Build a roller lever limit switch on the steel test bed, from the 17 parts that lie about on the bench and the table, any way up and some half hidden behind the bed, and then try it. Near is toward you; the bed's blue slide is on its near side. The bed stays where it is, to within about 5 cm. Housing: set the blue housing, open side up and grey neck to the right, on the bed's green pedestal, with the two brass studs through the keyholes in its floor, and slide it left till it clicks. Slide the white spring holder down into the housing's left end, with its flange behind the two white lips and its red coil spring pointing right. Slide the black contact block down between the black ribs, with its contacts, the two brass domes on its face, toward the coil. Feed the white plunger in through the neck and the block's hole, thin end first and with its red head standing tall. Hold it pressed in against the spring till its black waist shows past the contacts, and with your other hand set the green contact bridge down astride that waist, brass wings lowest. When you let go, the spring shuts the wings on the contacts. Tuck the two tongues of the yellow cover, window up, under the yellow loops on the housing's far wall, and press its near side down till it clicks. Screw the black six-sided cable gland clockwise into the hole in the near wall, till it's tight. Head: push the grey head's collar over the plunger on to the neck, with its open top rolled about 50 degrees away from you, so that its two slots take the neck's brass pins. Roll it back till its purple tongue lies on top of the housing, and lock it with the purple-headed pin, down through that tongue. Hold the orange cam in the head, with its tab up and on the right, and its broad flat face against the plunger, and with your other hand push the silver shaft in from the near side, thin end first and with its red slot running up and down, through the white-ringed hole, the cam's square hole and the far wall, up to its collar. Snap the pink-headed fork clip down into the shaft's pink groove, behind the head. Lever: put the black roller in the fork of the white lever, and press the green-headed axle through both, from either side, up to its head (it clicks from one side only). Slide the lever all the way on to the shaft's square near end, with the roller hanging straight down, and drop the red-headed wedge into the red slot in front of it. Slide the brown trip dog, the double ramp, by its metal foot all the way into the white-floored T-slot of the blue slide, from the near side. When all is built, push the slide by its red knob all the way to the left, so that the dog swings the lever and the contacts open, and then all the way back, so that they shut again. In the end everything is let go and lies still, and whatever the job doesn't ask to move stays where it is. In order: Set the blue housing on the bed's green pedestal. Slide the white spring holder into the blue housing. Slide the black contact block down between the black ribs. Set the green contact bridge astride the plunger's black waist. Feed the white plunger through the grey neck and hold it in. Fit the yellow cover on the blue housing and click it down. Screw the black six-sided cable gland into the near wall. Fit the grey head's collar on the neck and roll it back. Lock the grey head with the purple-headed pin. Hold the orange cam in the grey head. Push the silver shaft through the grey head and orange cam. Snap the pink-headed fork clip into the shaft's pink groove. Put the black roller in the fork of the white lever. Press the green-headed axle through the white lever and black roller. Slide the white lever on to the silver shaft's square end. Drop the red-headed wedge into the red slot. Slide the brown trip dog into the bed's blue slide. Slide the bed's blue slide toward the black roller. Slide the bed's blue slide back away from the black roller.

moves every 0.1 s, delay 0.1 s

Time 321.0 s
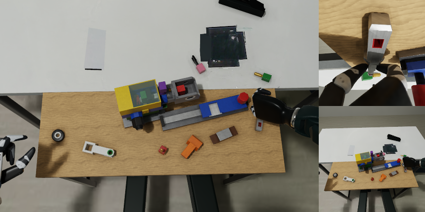C573 R583752326508580559401500514011e622671260 L425698285584501554456445571025e414734189

hold
hold
hold
R500490500 L513493504505500504509
R500479500 L526486507509501508509
R500477501 L527484506510502508506
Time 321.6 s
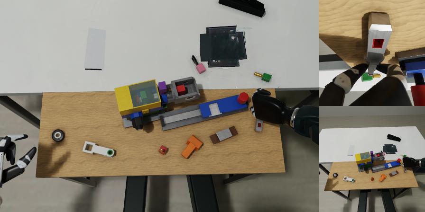C573 R582752324508582557401500514011e622670259 L427697285584503554458441569029e414735190

R500473505503501505495 L529483507509502506500
R497473504502502509495 L530482508508500506500
R495473502501501511495 L535479509508501506500e503504519
R498481502501501507495 L524485506506501504500e497499511
R495481502501501507495 L524487505505502504500
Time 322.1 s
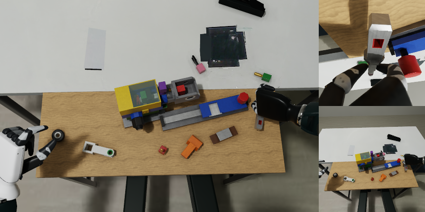C573 R580743325501582557402491515011e625666257 L440690288584505554465428561031e418738197

R488478501500502511495 L527485508506501506500
R483472502501501513495 L534481509508501506500
R490481502501501508495 L524485506505501503500
R489482501501501508495 L525486506505502503500e500499519
R484477501501501512495 L528485509506501506500e500498524
